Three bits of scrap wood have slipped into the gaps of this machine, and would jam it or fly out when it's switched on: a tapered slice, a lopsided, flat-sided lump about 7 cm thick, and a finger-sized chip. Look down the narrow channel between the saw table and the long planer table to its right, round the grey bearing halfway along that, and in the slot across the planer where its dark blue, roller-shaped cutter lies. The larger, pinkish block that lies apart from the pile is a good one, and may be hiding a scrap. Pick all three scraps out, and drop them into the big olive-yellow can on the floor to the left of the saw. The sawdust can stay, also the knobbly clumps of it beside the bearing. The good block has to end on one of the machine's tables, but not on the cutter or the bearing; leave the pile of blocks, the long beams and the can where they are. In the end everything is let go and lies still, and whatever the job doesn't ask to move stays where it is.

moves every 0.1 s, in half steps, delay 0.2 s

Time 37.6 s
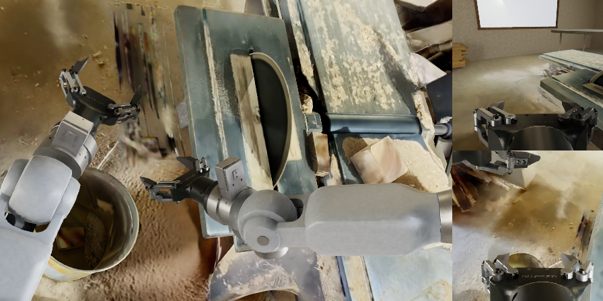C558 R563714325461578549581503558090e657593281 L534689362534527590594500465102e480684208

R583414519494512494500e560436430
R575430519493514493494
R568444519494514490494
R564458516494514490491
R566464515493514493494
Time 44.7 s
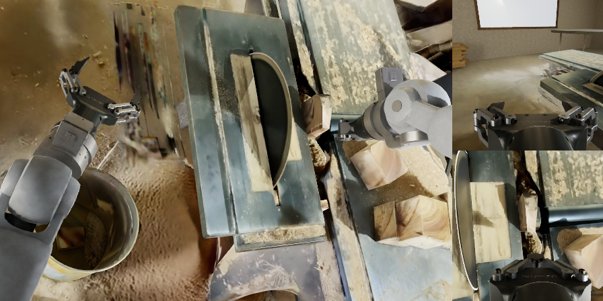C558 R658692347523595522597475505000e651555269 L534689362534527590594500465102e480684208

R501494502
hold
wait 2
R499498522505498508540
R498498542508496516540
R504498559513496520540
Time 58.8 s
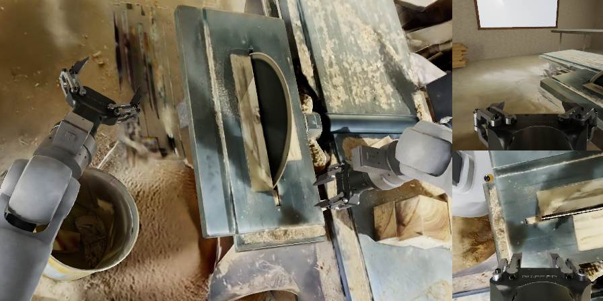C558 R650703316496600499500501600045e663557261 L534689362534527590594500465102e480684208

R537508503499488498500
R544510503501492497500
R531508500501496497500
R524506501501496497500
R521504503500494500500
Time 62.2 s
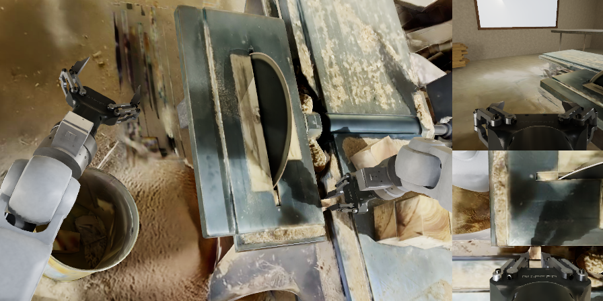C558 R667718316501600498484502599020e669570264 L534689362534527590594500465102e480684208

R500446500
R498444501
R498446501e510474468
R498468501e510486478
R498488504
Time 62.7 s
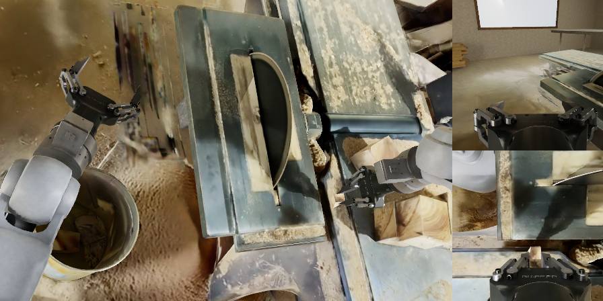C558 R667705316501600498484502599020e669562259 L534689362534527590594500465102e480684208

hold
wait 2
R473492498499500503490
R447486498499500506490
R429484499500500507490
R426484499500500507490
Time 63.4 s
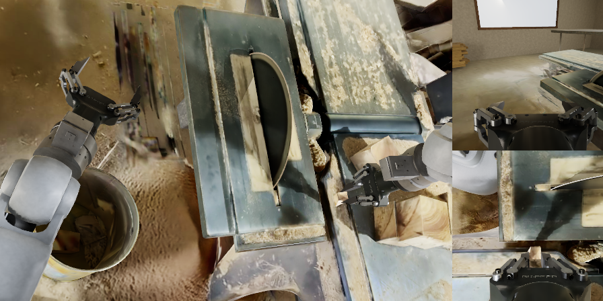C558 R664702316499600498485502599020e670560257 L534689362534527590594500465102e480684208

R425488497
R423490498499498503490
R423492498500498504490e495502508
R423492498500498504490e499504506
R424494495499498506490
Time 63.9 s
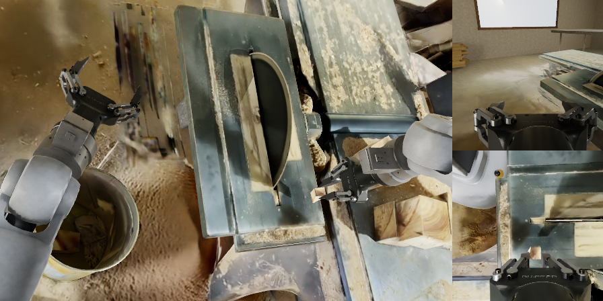C558 R646698316495600498485501599020e666558258 L534689362534527590594500465102e480684208

R423496494497498507490
R424496495
R424498495499500506490
R422498496e488508519
R425500497499498503490
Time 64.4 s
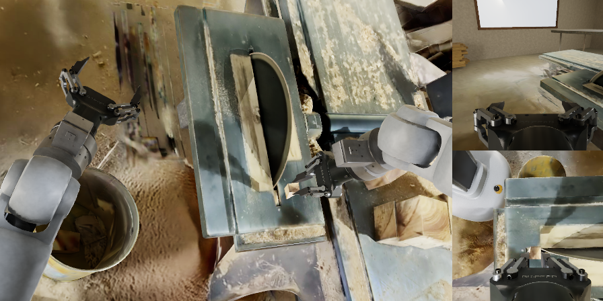C558 R628696316490600497485501599020e664558261 L534689362534527590594500465102e480684208

R420498496499498506490
R422498496
R425502497499498503490
R422504496500498504490
R424510495e485522528
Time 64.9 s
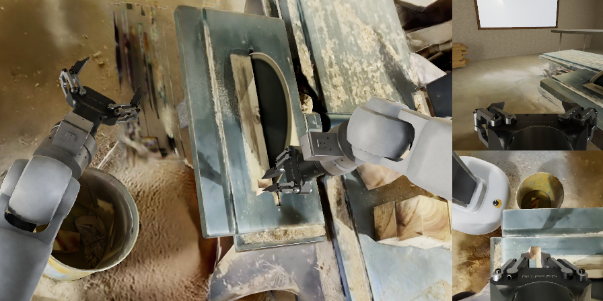C558 R609696315487599497485501599020e659559266 L534689362534527590594500465102e480684208

R426512494498498504490e483528529
R423518494497498507490
R426522499
R431530498500500504490
R431534498499498506490
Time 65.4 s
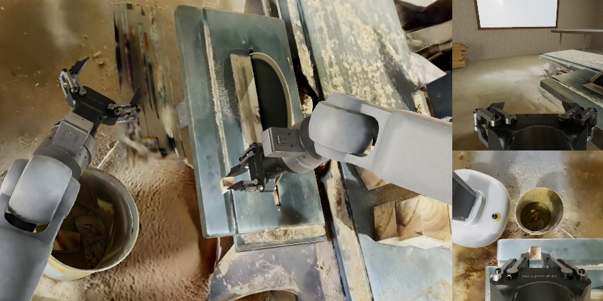C558 R591698314484599496484501599020e654564273 L534689362534527590594500465102e480684208

R437540497
R438544499499500503490
R441550497500500504490e480556532
R446554496e481562531
R451558497498500504490
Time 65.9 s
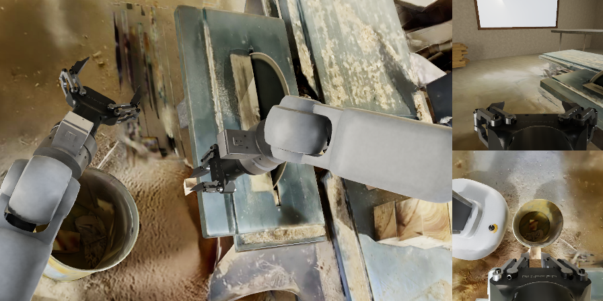C558 R575707314480598496483501599020e646573282 L534689362534527590594500465102e480684208

R452560499
R461564501
R461566498499500503490
R466568498e488574515
R473570498499500503490e490576511
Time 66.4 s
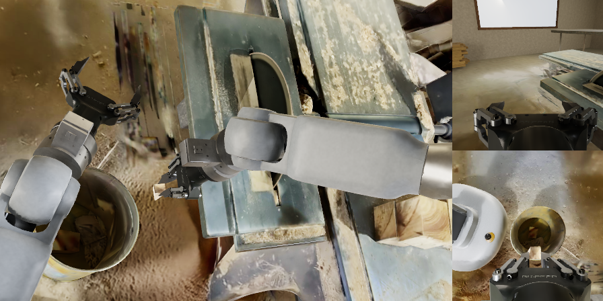C558 R563722314478597495483501599020e640587289 L534689362534527590594500465102e480684208

R480544498
R487536501
R486538504501500502490
R486544497
R492532498
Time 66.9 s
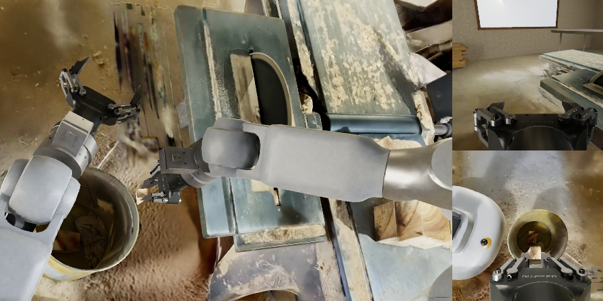C558 R558734314476597495483501599020e637600291 L534689362534527590594500465102e480684208

R494524501
R494522501
R496522500501500502490
R496518500
R497516499
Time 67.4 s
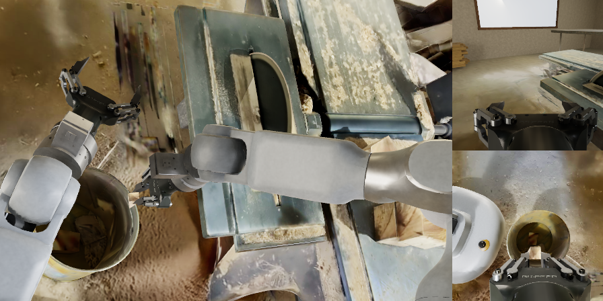C558 R556741313475597495483501599020e634605292 L534689362534527590594500465102e480684208

R497516502
R496516500
R497516499
R497510499
R498504501
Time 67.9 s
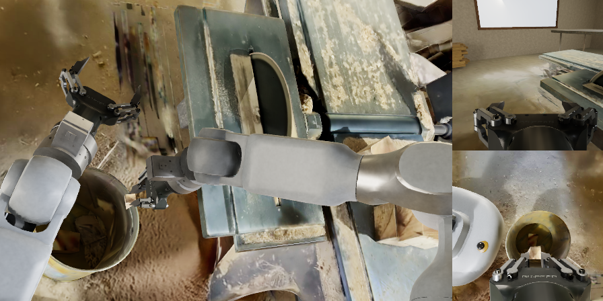C558 R555744313475597495484501599020e633608292 L534689362534527590594500465102e480684208

R498502501
hold
hold
R500502500498500501532
R500502500498500501532
R500502500500500500527
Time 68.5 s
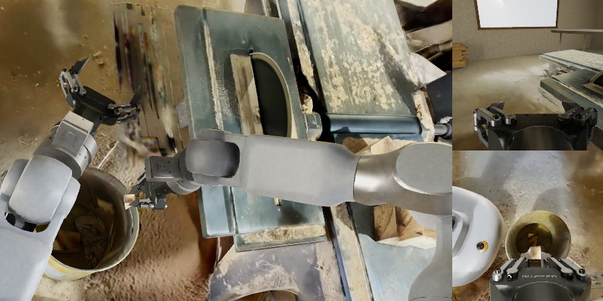C558 R555745313475597495484501599021e633609292 L534689362534527590594500465102e480684208

R502502499500500500510
hold
hold
hold
hold
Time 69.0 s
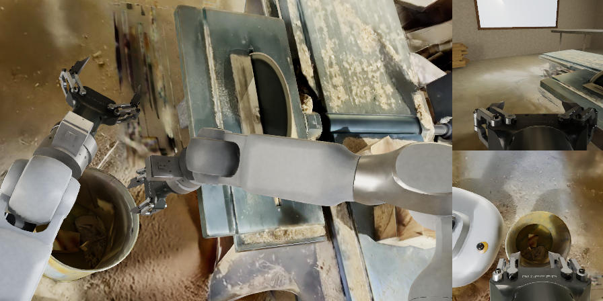C558 R555745313474597495484501599050e633609292 L534689362534527590594500465102e480684208

R505470497501500494500
R508438495502500487500
R505400497504498483500
R506386494504498481500
R502398492505498485500
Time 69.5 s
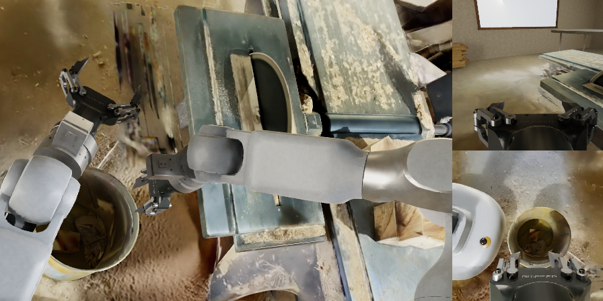C558 R557738313481598495484502599050e633603292 L534689362534527590594500465102e480684208

R500418493503498489500
R501456494500498493500
R497482499
R501498497
hold
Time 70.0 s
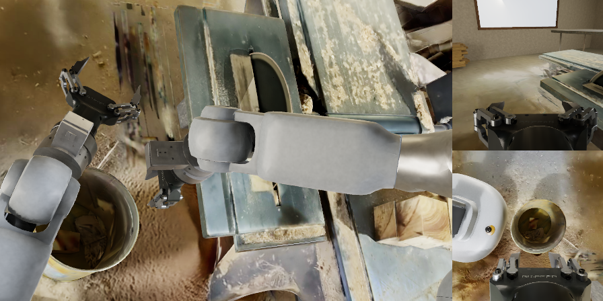C558 R558719312491600497483501599050e631587292 L534689362534527590594500465102e480684208

hold
hold
hold
hold
hold
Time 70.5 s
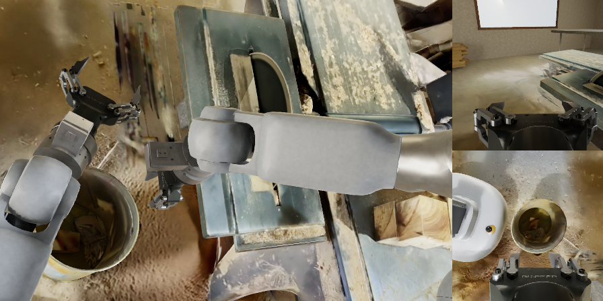C558 R558719311491600497483501599050e630587292 L534689362534527590594500465102e480684208

hold
hold
hold
hold
hold
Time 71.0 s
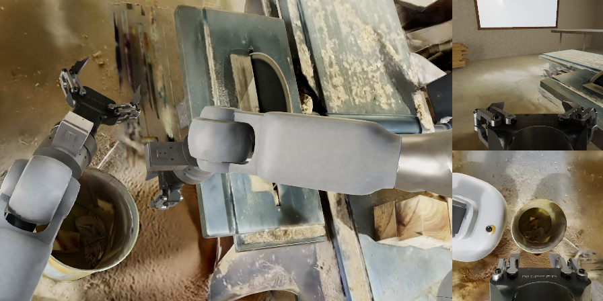C558 R558719311492600497483501599050e630587292 L534689362534527590594500465102e480684208

hold
hold
hold
hold
hold
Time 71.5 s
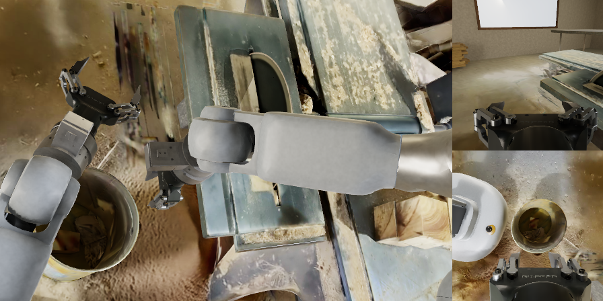C558 R558719311492600497483501599050e630587292 L534689362534527590594500465102e480684208

done
